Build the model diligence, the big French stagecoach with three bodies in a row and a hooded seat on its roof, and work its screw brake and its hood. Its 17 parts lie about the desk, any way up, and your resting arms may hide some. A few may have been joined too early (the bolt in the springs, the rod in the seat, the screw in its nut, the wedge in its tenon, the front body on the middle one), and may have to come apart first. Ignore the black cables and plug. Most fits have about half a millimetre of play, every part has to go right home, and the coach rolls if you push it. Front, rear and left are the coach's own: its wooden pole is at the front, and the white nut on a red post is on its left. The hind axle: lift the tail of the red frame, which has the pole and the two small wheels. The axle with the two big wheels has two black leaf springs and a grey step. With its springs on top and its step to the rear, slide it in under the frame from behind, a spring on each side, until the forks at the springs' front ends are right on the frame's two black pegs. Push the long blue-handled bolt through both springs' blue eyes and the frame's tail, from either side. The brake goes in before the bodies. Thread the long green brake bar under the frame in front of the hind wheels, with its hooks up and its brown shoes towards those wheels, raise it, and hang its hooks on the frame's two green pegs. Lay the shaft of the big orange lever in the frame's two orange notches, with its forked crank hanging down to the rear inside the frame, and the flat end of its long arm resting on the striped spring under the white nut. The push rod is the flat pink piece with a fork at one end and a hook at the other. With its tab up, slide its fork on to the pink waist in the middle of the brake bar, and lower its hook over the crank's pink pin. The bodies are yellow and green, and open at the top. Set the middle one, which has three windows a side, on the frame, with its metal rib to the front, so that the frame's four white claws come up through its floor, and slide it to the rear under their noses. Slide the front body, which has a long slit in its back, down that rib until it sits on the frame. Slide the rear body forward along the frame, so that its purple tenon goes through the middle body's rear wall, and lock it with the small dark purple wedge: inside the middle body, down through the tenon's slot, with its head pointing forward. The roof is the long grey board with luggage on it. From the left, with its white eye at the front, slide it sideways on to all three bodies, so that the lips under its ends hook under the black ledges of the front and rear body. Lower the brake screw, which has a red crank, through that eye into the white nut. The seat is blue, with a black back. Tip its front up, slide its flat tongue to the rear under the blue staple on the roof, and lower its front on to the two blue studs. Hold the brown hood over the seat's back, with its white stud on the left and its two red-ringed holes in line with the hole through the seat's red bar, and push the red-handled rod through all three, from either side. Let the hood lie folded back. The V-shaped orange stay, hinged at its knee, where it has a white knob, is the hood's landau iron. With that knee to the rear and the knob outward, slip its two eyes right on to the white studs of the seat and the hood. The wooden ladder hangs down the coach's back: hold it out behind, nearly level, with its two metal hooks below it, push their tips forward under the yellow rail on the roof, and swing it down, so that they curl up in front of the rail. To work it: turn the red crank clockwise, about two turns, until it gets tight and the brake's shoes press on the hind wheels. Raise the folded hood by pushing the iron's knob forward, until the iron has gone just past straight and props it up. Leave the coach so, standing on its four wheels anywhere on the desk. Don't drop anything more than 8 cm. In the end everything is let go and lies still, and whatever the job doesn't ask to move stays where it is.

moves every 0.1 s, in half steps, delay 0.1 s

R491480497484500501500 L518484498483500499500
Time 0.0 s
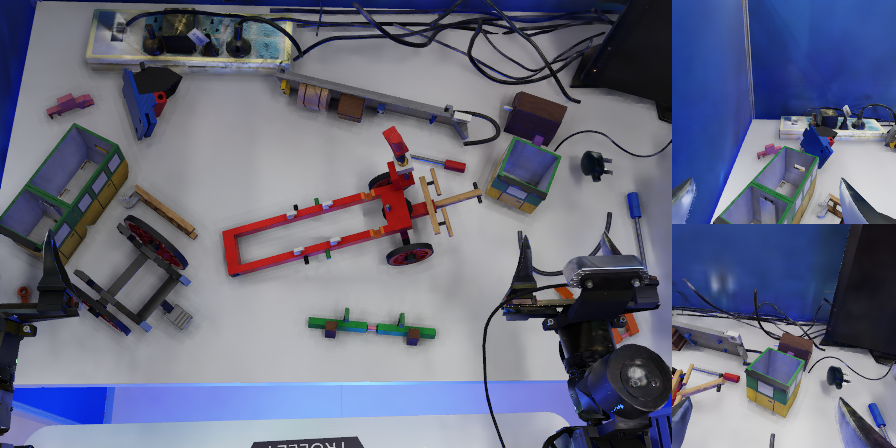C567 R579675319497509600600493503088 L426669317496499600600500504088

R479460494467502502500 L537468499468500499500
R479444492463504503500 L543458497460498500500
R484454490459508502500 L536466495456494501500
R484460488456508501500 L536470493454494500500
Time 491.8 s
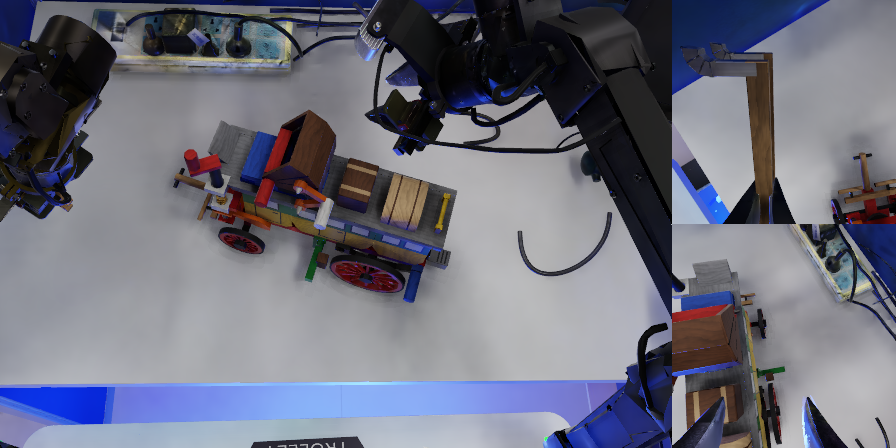C567 R524650347442576529546501589048 L438660325467592520552500585008

L523464495516516512493
L531472499516516510493
L548472500518522509493
L542476499514520506493
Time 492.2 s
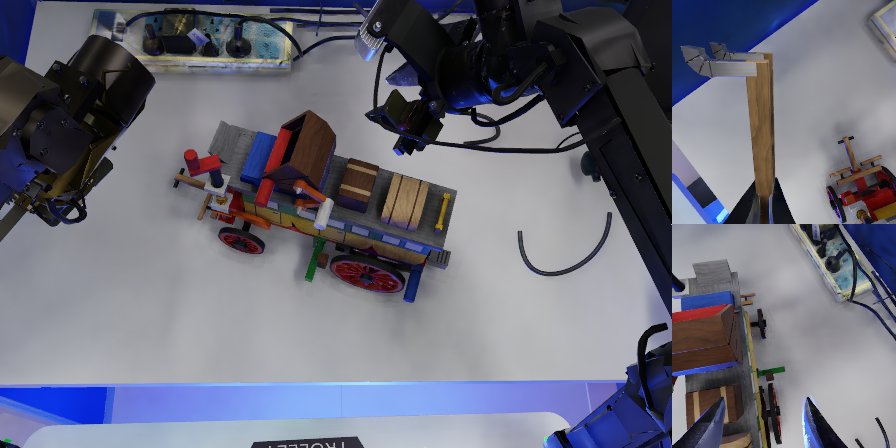C567 R524650347442576529546501589048 L447654324467588534565495576008

L542480501518518503493
L556480499520522502493
L554484500515522502493
R493494479491498505500 L552486498515520500493
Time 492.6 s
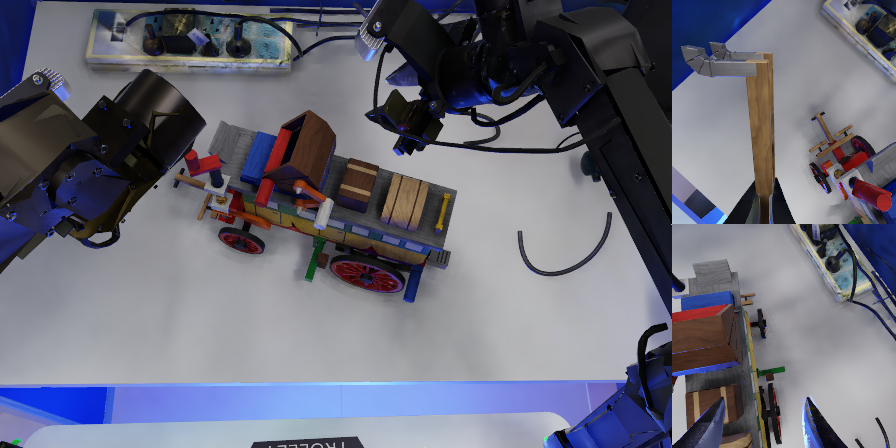C567 R524650347442576529546501589048 L457650322473584546575489565008

R486488456480498510500 L561486495516522499493
R484484448477496514500 L563488493516522497493
R485480446477496514500 L560490490514520498493
R484478444475496514500 L565490486514522498493
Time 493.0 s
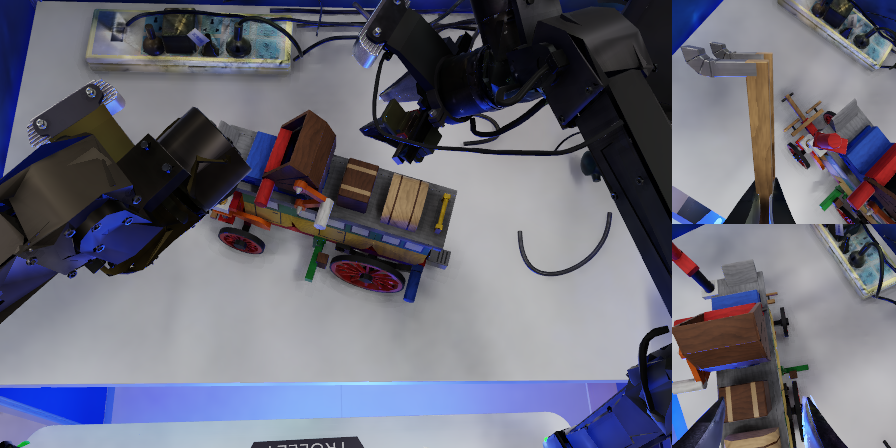C567 R522649340437575519544514589048 L468648319483581555584483552008

R484480444475496514500 L565490486513522496493
R484480444476498516500 L564492482515522493493
R484480444475498514500 L566492477515522493493
R484482442475496514500 L569490474513524494493
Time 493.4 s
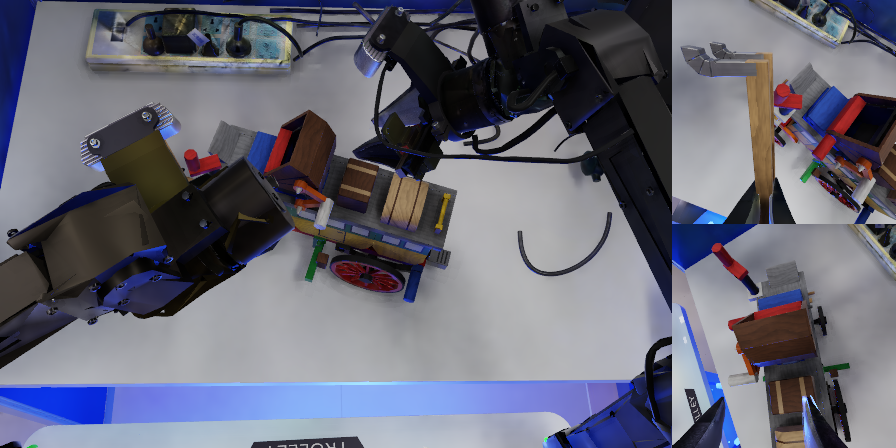C567 R519645331430572507540531586048 L481647314496578562590476536008

R484484442475496514500 L566492471513522494493
R484482444475496514500 L565494467513522494493
R484482444475496514500 L566494464510522493493
R490488461482498510500 L543494482509512495493
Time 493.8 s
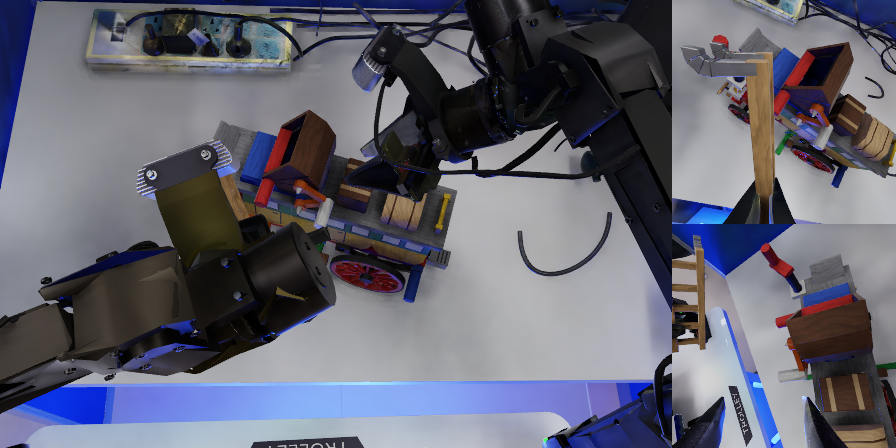C567 R516643321425566495535546581048 L494646306510575565593470520008

R490488461482498510500 L542496480509514495493
R489486457480498510500 L546496473509516495493
R488484456481496512500 L551496467508518493493
R490486461482496510500 L542496474508514493493
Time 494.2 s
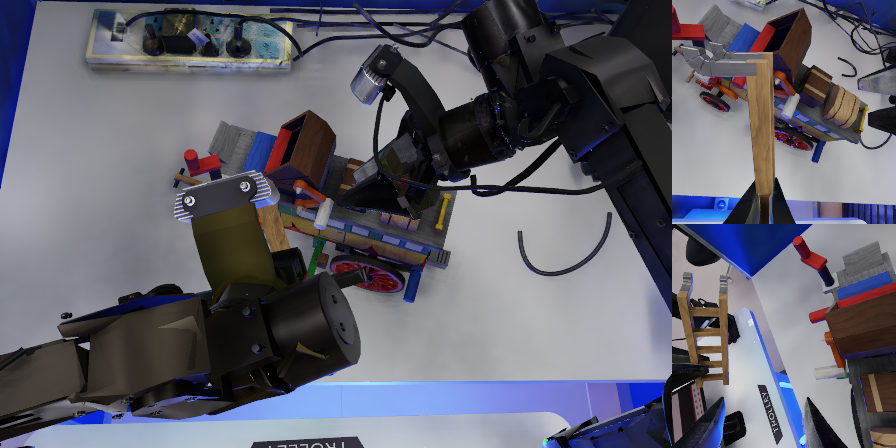C567 R514641315421560488532556576048 L502646300520573565594466509008

R494490475487498506500 L527498487507508496493
R494490473487498506500 L513496500506502498493
R493490471488498508500 L506496506
R493488471488498508500 L504496507
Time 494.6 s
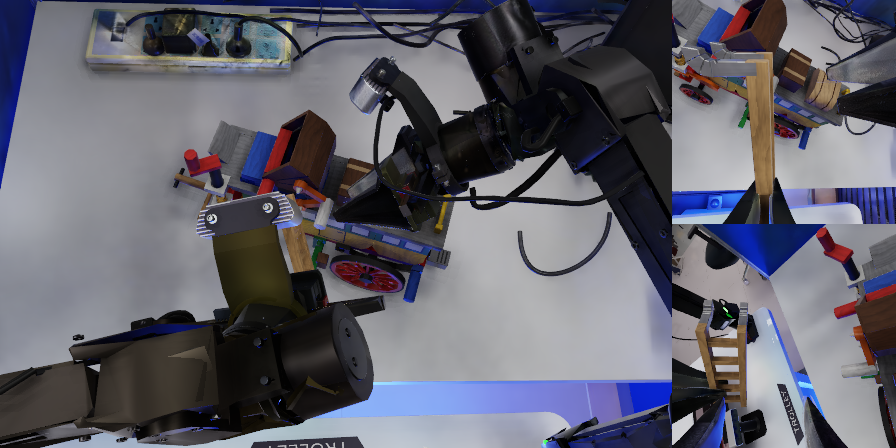C567 R513640310419557483529563572048 L505646297524572565593465505008

R493488477490498507500 L504496507
R493490479492498507500 L504496505
R493490479492498507500 L504498505
R493490479492498507500 L503498503
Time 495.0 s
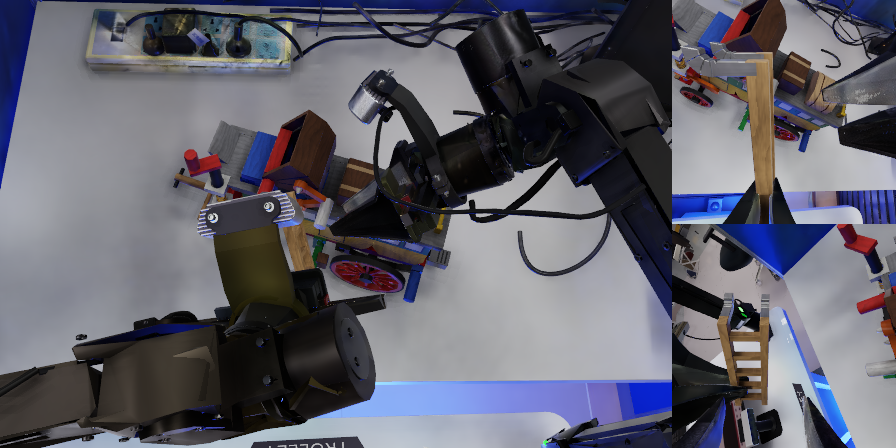C567 R512639307418553480526567569048 L505646298523571566594465505008

R494490481492498507500
R496492487493498504500
R497494490
R500494492
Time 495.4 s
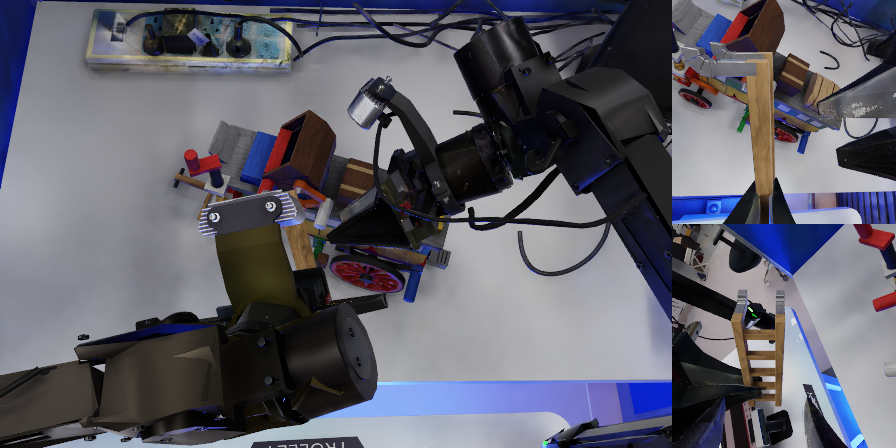C567 R512638305417551478525570567048 L505646298524571567593465504008

R500496494
R500496494
R500496494
R501496496
hold
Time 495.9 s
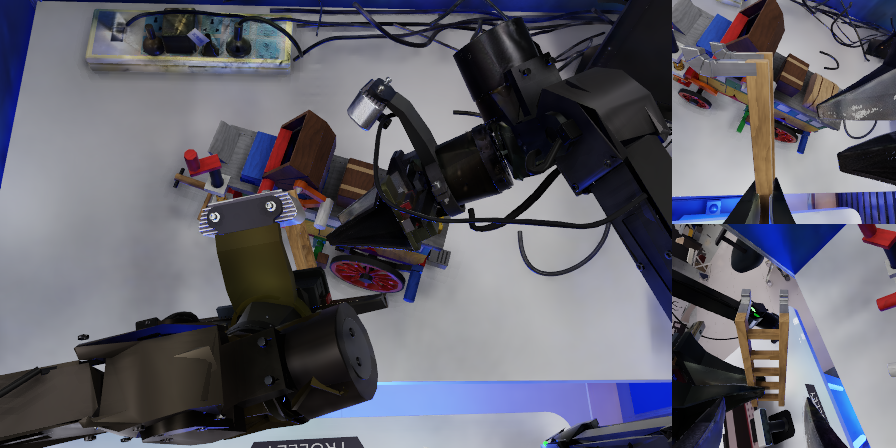C567 R512638305417550477524571566048 L505646298524571567593465504008

hold
hold
hold
R484506497502500499500
R470512493504500499500
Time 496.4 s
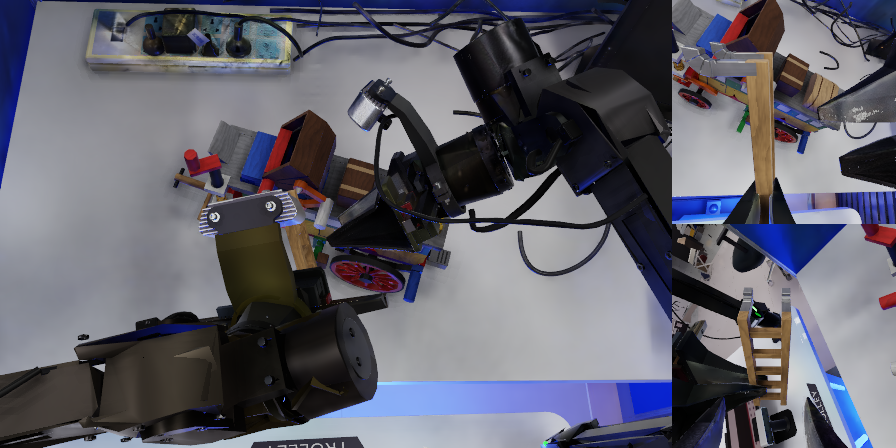C567 R511638304417550476523571566048 L505646298524571567593465504008

R467516496505502496500
R483512505505504496500
R487512506503504497500
R487514504
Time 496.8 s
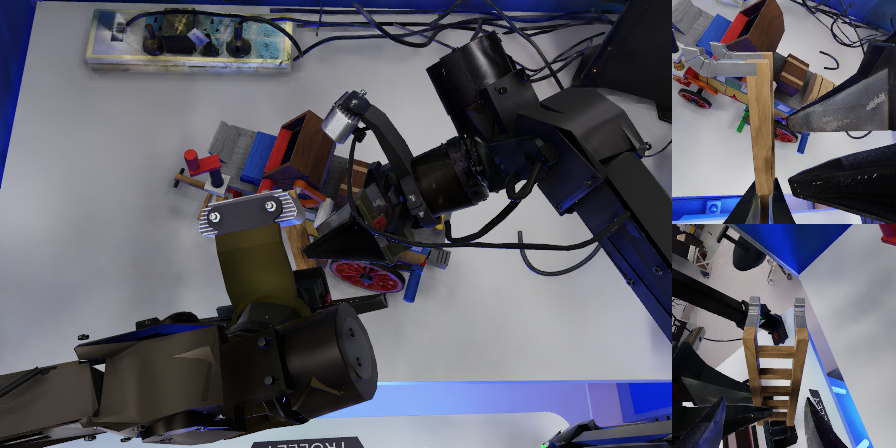C567 R507639302417550476523570567048 L505646298524571567593465504008

R484514503
R487512504
R487512504
R487512504
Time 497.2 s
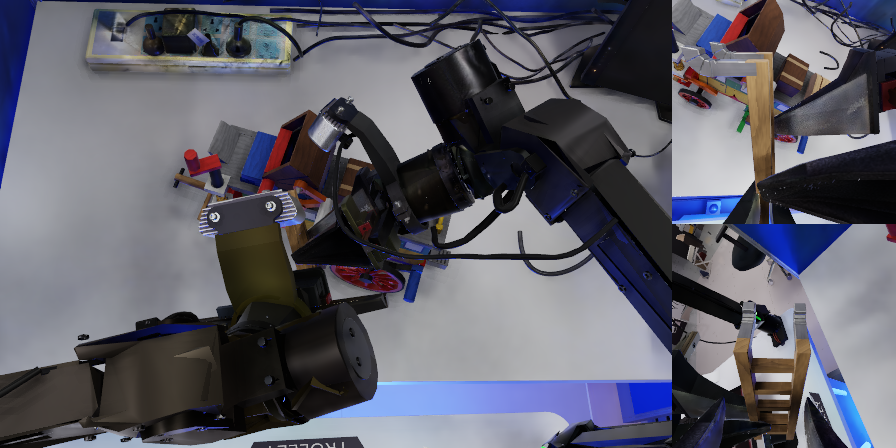C567 R504641302417550476523571567048 L505646298524571567593465504008

R489510504
R493508504
R498506507
R500504506
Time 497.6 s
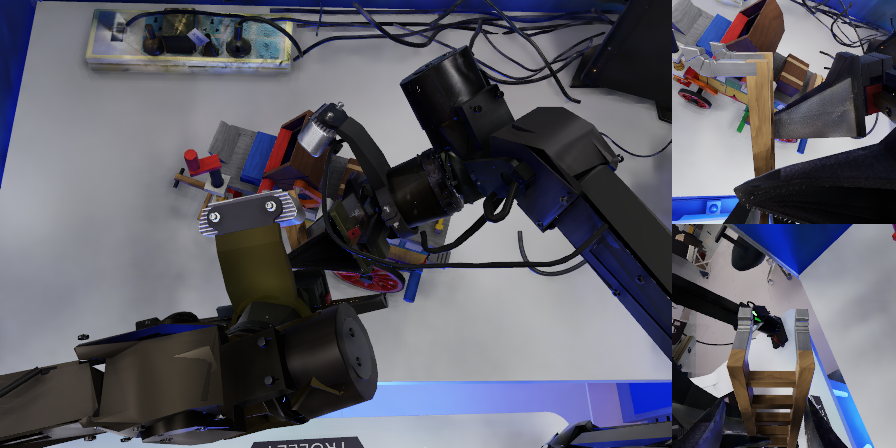C567 R502642301417550476523570567048 L505646298524571567593465504008

R500504506
R500504506
R500504506
R499504504
hold
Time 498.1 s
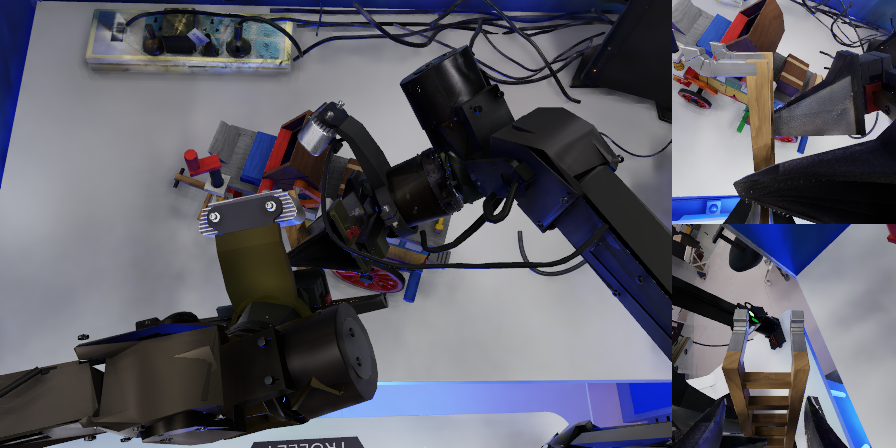C567 R502643302417551477525570567048 L505646298524571567593465504008

hold
hold
hold
R500500500500500500460
